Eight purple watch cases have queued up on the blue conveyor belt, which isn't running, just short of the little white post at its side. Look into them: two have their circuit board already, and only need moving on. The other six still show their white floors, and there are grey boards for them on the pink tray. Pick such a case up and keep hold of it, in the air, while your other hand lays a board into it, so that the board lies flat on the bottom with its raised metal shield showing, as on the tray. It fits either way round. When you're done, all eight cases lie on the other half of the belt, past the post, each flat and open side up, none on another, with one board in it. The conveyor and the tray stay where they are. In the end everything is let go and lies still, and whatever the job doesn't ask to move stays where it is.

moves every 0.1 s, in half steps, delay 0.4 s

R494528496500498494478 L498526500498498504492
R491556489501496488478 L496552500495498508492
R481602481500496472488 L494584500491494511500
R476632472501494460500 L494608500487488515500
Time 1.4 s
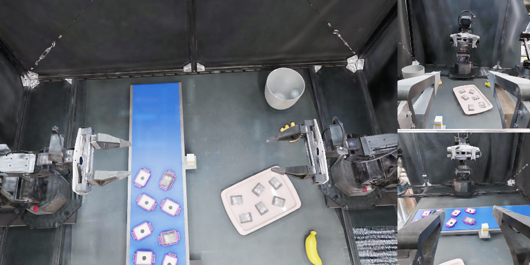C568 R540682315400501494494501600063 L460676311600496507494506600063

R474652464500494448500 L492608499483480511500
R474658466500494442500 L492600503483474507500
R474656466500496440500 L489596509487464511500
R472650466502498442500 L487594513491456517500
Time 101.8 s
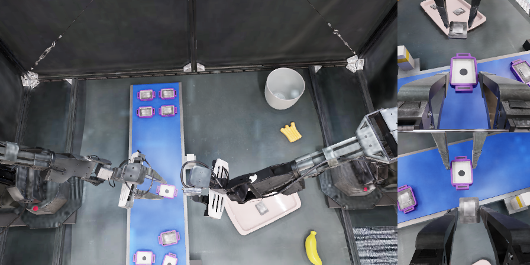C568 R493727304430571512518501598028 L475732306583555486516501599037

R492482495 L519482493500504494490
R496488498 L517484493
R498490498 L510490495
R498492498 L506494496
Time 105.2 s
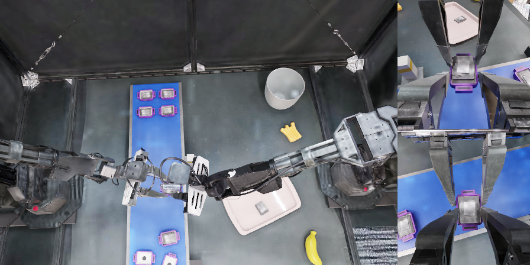C568 R479727305428569510517503598028 L477729306584552484518500598037

hold
hold
hold
hold
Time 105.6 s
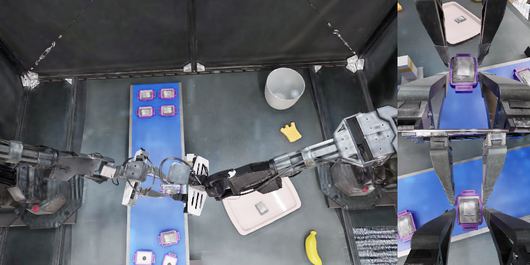C568 R479727305428569510517503599034 L477729306584552484518500598037

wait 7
R496494500500500500475
R490488499500500500475
R490488499500500500487
R494494500
R498506500
R500516500
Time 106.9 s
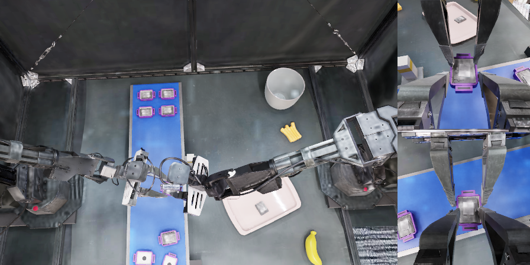C568 R479727305428569510517503599017 L477729306584552484518500598037

R496514500
R494510502
R492506503
R490504505
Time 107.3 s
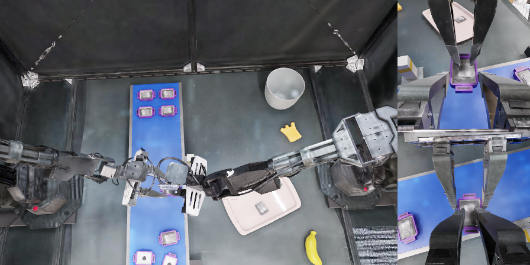C568 R478726305428569510517503599009 L477729306584552484518500598037

R492502503
R496502504
R506498502500500500524
R512492503500500500524
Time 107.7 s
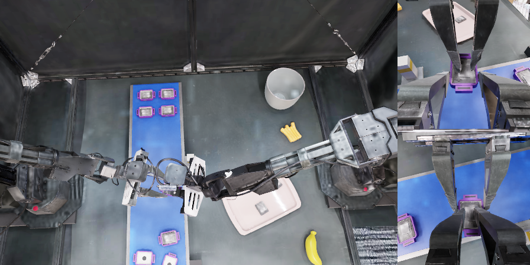C568 R477727305428569510517503599009 L477729306584552484518500598037

R512492499500500500514
R512494499500500500510
R508494499500500500508
R508496501
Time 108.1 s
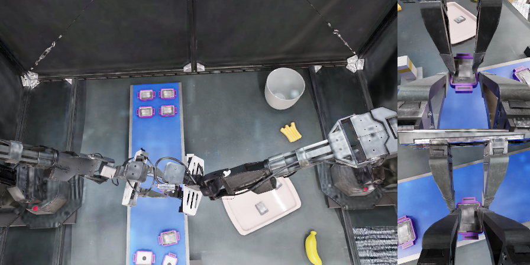C568 R476727305428569510517503598021 L477729305584552484518500598037

R508498501
R506498500
R504496498
R502496498
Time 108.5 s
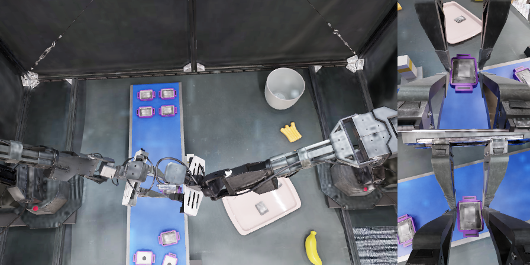C568 R477727305428569510517503599032 L477730305584552484518501598037

R502496500
hold
hold
hold
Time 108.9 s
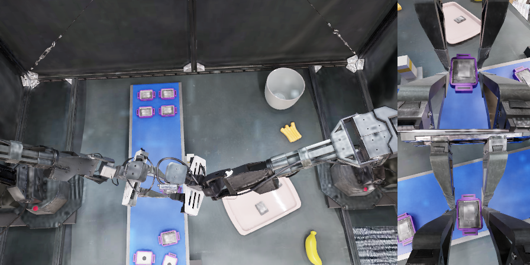C568 R478727305428569510517503599032 L477729305584552484518501598037

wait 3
R522488496
R543476493
R584486496498508494509 L498500528500494498490
R616504498495514488509 L494502554502490496490
R634528507495522484505 L487506601504480496490
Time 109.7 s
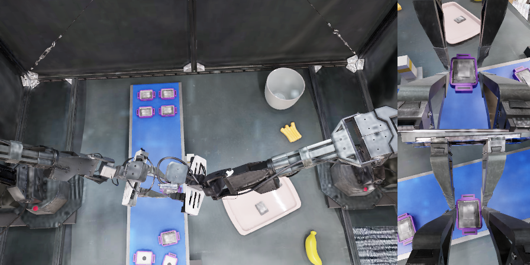C568 R478726306428569511517503598032 L477729305584552484518501598037

R639542516495530482500 L481514635504476496490
R641552518499538482500 L473522651502474500490
R641554520503544482500 L473520654500476500490
R643554522509548489500 L477514653498478502490
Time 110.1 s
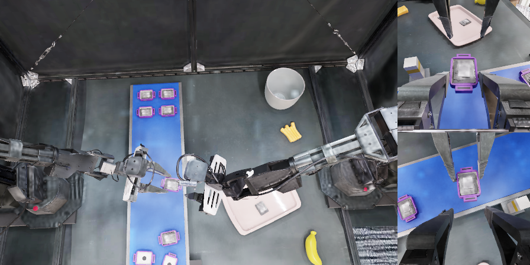C568 R494724306432572513525505597040 L478728311586550487515499599037

R643554524513550493500 L479514653498480502490
R641554526518544499500 L483528625498488504490
R641556526520538503500 L485540597496494504490
R631554525519528509500 L490550555494500506490
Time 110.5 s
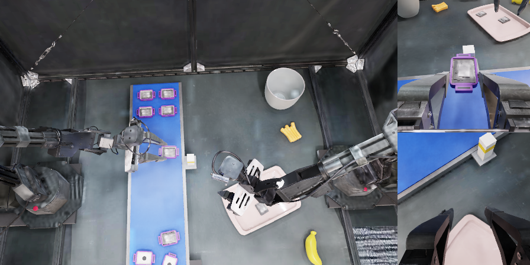C568 R522733309446578530554505584041 L474730340587548503498497600037

R619552524517518511500 L494556530494502506490
R589544522516508507500 L497556512496502504490
R565538521514502501500 L496554504
R537526519512500499500 L496534504
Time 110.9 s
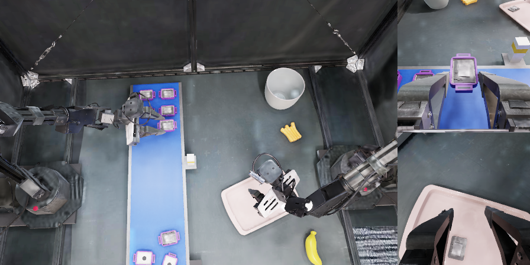C568 R543740311453575547573504568041 L472735358586550507493498600037

R519514513510498497500 L496518504
R509510513508498495500 L496506504498496500514
R507508513508500495500 L496504504498496500510
R507508513508500495500 L496504502498498502506
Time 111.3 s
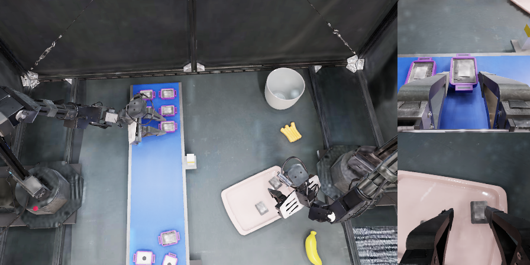C568 R557746313451570552578507563041 L472743360586552504495500600037

R507508513508500495500 L494506500
R507506511508500497500 L496504502
R505504508 L496502502
R502502504 L496502500
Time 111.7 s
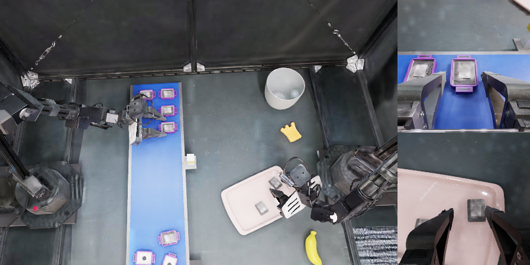C568 R558747313451570553578507563041 L472744360586551505494500600046

L498502500
hold
hold
L500484498
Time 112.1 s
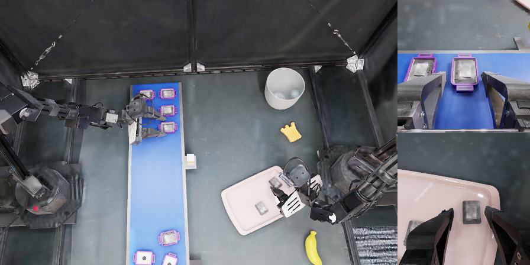C568 R559748315453569555578503563041 L471744361585552505494500600046

L500466498
L501448492502500498506
L499442484504500496506
L492454441502506502500
L487468397498512506500
L484482359495518514500
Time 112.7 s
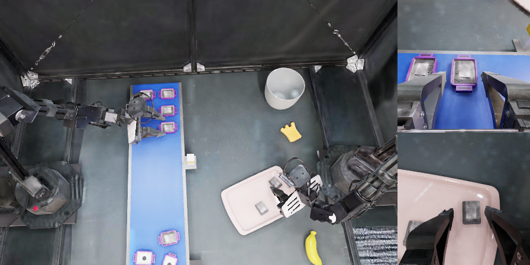C568 R559748315453568556578503563041 L471741361585552505493502600049

L481494344493520520500
L477500338496518524500
L475504338500514526500
L473506346506506525500
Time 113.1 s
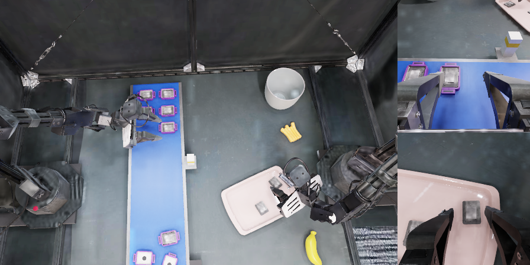C568 R559748315453568556578503563041 L469734351584554503495503600052

L474506354513500521500
L475506364515496509500
L477504376518494501500
L478502378519498487500
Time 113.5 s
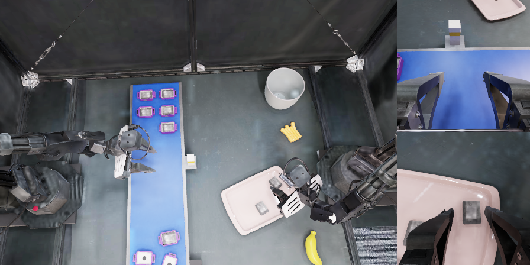C568 R559748315453568556578503563041 L465733320575566495500506600052

L479500372517500479500
L478502362512508473500
L478504356506516470500
L483514370504518476500
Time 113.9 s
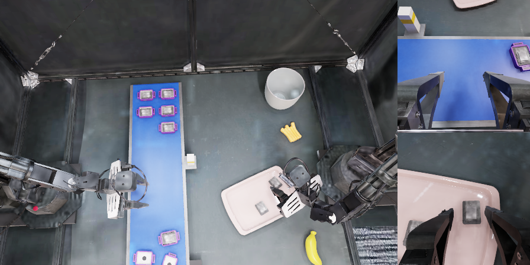C568 R559748315453568556578503563041 L462733299573569503495502600052

L490522385501516482500
L494522413501512488500
L496520438503508492500
L499510464502506494500
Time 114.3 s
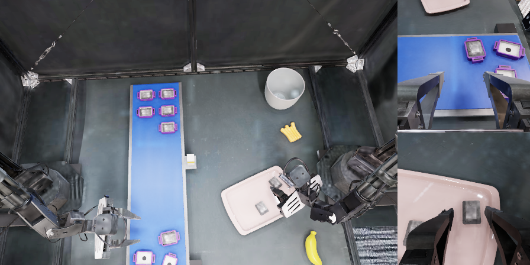C568 R559748315453568556578503563041 L457735275582558502498500600052

L501502482502504496500
L503496490
L501496492
L501496492
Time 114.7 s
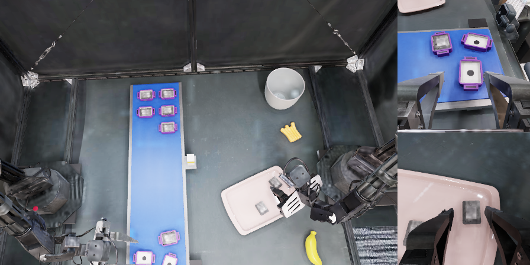C568 R559748315453568556578503563041 L456739262584554497503501600052

L501496492
L500496494
L500498496
hold
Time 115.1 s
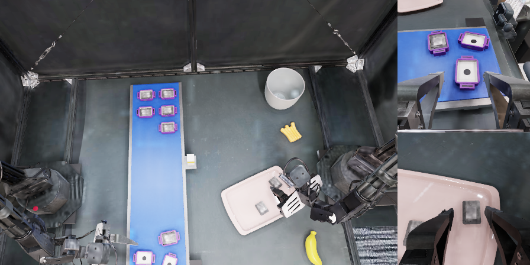C568 R559748315453568556578503563041 L456740261584553497503501600052

hold
hold
hold
R500508500 L506510500
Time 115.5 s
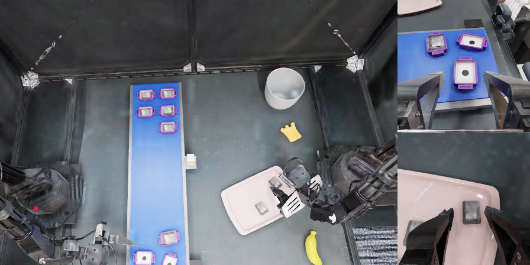C568 R559748315453568556578503563041 L456739260585553497504500600052

R500518500500502500500 L512522499
R500524498 L516528503
R500526498 L520530507500496498500
R500520498 L515522509
R500514498 L509514509
R502508500 L505506508
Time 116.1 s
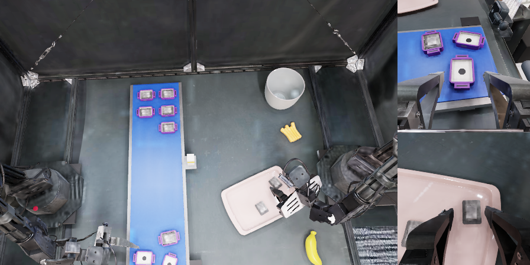C568 R559750315453568556578503562041 L457742259585552495506500600052

L501506510
R502504500498502500496 L501506510
L501506510
L501506510
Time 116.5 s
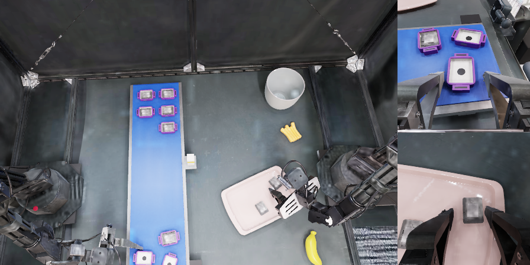C568 R558752314453568556578503562041 L459744259586551495505500600052

L501506510
L501504510
L499504508
L499504508
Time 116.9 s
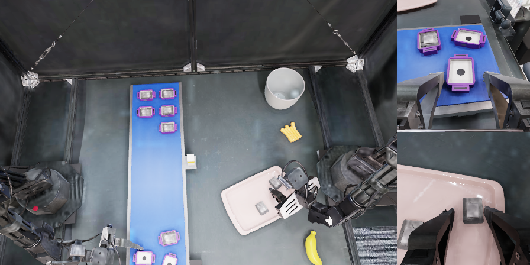C568 R558752314453568556578503562038 L459744259586551495505500600052

L499504508
L499504508
L499504508
L499504508
R502502500498500498494 L499504508
R502502500498500498494 L499504508
L499504508
L500504506
L500504506
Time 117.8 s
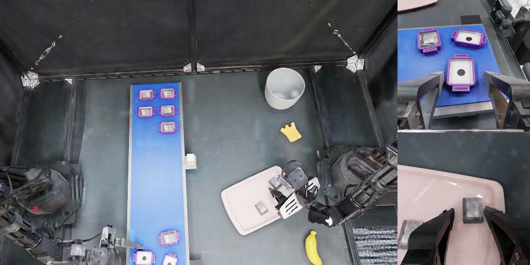C568 R558752314453568556578503562037 L459744259586551495505501600052

L499504508
R502502500500500500489 L499504508502498502476
R502502500500500500489 L500502506500498502476
R502502502500502498493 L499504508502498502486
R504502502500502498495 L499504508502498502492
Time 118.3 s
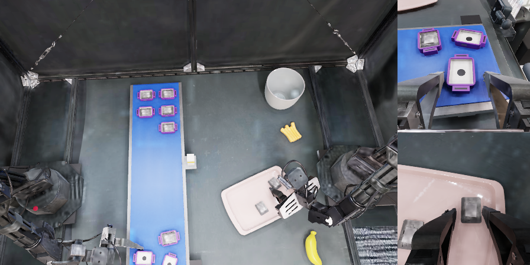C568 R558752314453568556578503562033 L459744259586551496505501600052

R502502502500502500495 L500504506500498502492
R502502502500502500495 L499504508500498502492
R502502502500502500505 L499504508
L500502506
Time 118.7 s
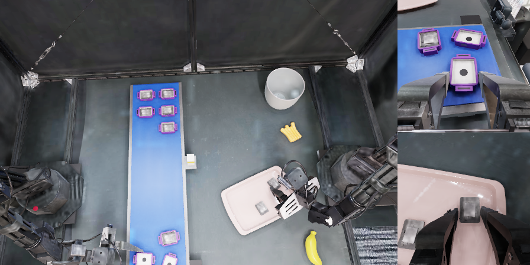C568 R558752314452568556578503562028 L459744259586551496505501600037

R502490502500502498500 L499494508504496502490
R502478502 L499484508506492504490
R500458500500498502500 L500464504498500500490
R494440500499492510500 L500446498490508493490
R490408499503478516500 L509424513485522487490
R492382499507468519500 L514412529483532483490
R462378493507464511500 L528434562487526489490
R433384489504466500500 L532462580494520498490
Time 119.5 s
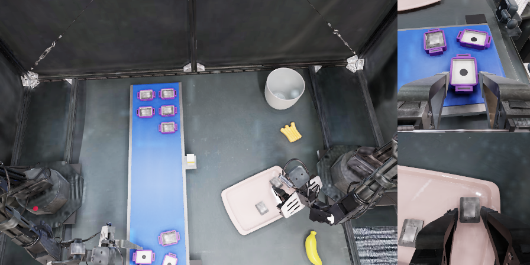C568 R559749314454569555578503562028 L459742260585553498503499600037

R389422484499464492500 L532484588502514504490
R359456478493460489500 L530490586506512506490
R341478475492456495500 L530494582510508505490
R338484471494454502500 L534494583514506503490
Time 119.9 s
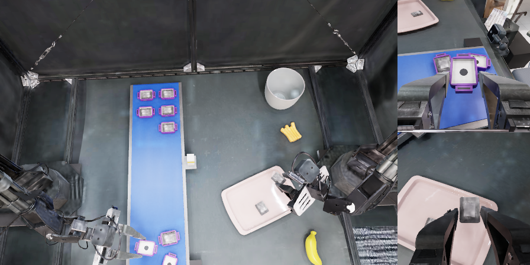C568 R555729313440566545562502579028 L464730270586548481517509598037

R336484468496454506500 L542488587514504497490
R336480470497458510500 L550484594514504495490
R338480473499470512500 L546486583511504493490
R341478475499482512500 L543484569509506491490
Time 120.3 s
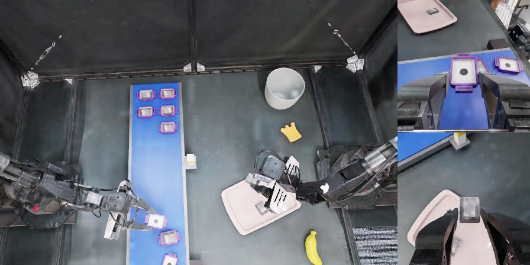C568 R534726310437572529543501590028 L468731286583553481517508598037

R371478477499490510500 L530484532505506492490
R397476485499496508500 L518486507502506494490
R438474492499498508500 L513484491502506494490
R466472498499500508500 L513484489500504494490
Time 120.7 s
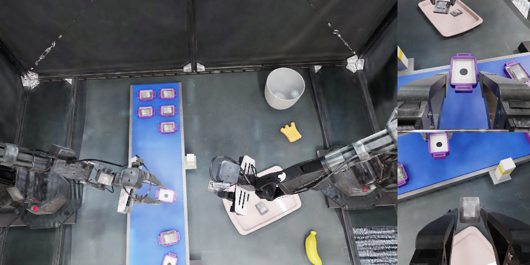C568 R507727305431571513521502598028 L474731303583554485516503599037

R480472501501500508500 L513486489500504494490
R484472501501500508500 L511486491500504494490
R484470501499500508500 L509488491500504496490
R486470501499500508500 L505492490
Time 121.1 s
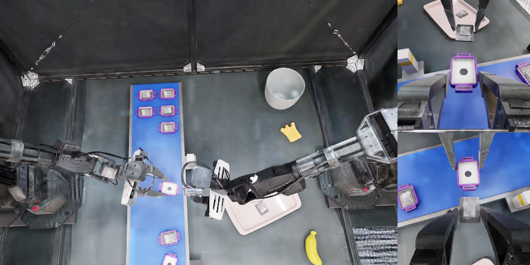C568 R493727303430571511518503598028 L476731307583554486517501599037

R490476501 L502494494
R494480502 L502496496
R496482500
R498488500
